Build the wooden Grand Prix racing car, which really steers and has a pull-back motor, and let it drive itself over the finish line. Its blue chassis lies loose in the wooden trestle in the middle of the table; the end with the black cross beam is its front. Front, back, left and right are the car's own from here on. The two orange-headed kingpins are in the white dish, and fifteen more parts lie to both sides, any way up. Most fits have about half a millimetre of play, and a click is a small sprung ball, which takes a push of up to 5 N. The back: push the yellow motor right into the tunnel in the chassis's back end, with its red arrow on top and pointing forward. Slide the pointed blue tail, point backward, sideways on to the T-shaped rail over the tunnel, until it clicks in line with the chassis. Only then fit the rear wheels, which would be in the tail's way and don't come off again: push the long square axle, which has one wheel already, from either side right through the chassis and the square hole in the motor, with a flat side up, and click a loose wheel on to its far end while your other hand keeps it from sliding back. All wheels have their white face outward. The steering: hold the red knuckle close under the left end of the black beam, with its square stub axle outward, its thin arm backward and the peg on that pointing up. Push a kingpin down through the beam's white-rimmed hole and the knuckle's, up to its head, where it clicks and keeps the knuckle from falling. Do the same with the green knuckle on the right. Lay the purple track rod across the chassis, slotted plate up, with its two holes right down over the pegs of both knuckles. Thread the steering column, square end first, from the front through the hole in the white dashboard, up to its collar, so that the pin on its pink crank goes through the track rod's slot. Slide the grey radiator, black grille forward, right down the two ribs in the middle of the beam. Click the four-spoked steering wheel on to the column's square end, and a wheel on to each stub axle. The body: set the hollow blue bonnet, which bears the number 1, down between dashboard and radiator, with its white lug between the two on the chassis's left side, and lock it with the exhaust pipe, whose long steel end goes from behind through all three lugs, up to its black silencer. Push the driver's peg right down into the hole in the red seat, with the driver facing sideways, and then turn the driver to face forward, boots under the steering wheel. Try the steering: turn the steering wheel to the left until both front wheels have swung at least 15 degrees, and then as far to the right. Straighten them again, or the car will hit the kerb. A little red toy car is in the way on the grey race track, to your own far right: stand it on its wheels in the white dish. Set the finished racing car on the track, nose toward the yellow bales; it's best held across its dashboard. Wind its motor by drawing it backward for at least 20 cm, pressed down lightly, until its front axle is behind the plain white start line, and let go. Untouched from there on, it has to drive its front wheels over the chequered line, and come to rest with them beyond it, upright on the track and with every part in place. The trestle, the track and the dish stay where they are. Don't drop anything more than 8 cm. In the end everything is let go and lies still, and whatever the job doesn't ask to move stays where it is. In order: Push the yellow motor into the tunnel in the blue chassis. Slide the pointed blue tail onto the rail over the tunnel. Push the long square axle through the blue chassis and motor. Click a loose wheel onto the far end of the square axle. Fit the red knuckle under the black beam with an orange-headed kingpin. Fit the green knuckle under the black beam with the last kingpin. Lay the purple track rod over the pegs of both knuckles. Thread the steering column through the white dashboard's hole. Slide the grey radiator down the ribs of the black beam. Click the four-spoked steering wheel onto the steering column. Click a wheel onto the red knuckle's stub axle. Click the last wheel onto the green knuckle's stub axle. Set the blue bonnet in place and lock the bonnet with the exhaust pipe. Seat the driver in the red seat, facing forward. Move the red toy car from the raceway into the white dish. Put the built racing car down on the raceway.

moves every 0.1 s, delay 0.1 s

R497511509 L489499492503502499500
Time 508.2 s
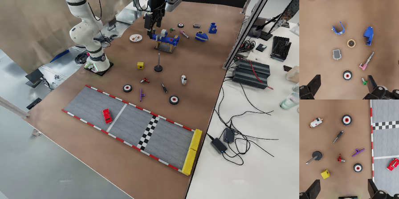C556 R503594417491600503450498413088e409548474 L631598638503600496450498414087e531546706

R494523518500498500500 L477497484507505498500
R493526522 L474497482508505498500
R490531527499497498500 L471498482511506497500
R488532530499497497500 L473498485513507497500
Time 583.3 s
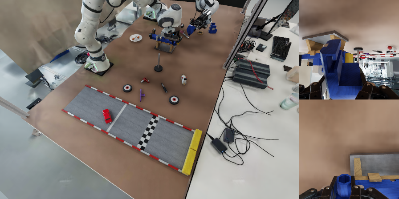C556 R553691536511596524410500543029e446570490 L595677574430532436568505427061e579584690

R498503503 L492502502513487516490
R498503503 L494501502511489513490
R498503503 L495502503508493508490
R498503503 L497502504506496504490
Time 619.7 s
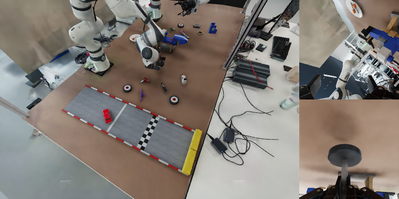C556 R518687488527567570405506530013e423556468 L556645602409514462538566435087e558560697

R502458537507490488490
R503461539507489487490
R505462540507489487490
R506464540507489487490
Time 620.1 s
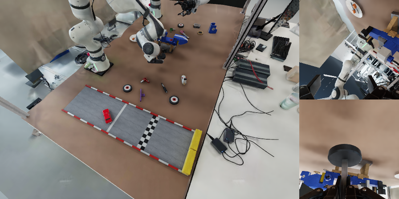C556 R520677499526559576404517520013e421553471 L556645602409514462538566435087e558560697

R507464542507489487490
R510464543508489487490
R511464542508489487490
R513464543508489486490
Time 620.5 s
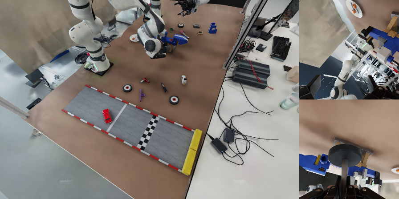C556 R521670511524552582404528511013e420553473 L556645602409514462538566435087e558560697

R514465544508489486490
R514467543508489487490
R515468544508489487490
R516470545509489486490
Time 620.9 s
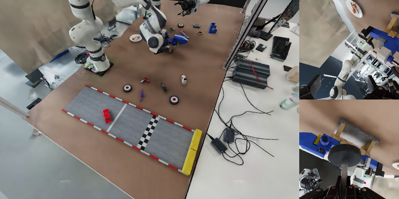C556 R523663523521545587408539502013e421553475 L556645602409514462538566435087e558560697

R516472544509489487490
R517473545509489487490
R517473545509489487490
R518473544509489487490
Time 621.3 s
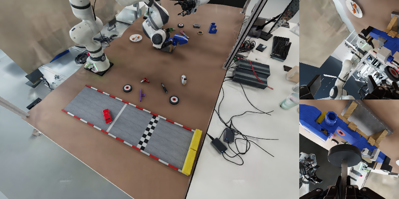C556 R526657536517537591414551495013e424554475 L556645602409514462538566435087e558560697

R518473545510488487490
R518473546510488487490
R518474545510489487490
R519475545510489487490
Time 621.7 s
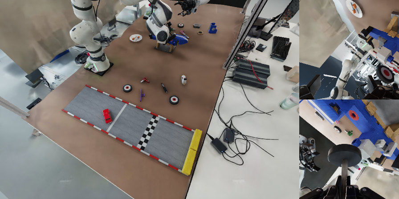C556 R529652549510530595423562488013e429557476 L556645602409514462538566435087e558560697

R519475546510488487490
R518475545510488487490
R518476545510488487490
R518478546509488487490
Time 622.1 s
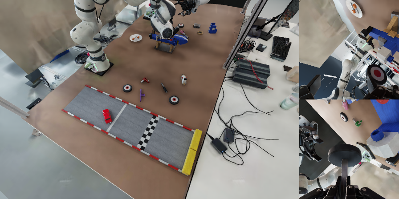C556 R532647563504523597433573485013e435561476 L556645602409514462538566435087e558560697

R517480544509488488490
R516482543508488488490
R515484539507488490490
R514486534506490491490
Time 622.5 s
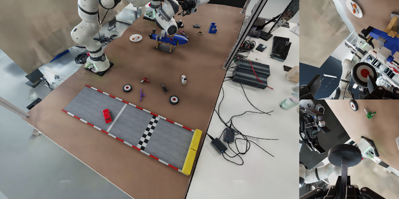C556 R535643576497517598443581484013e442566477 L556645602409514462538566435087e558560697

R513488528506491493490
R511489522505493494490
R510492517504494496490
R508494514504495497490
